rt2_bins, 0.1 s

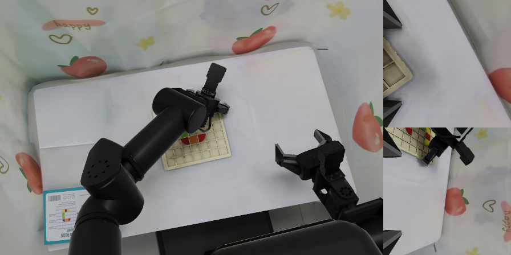R 264 -235 171, 83 10 -55, 13 -99 2, 107. L 457 -52 -8, 34 -23 -91, -57 -82 -1, 107. Camera 218 62 961, 16 -4 -99, -21 -98 0

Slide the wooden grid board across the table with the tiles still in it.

0 128 128 128 128 128 128 0 121 131 128 128 128 128 0
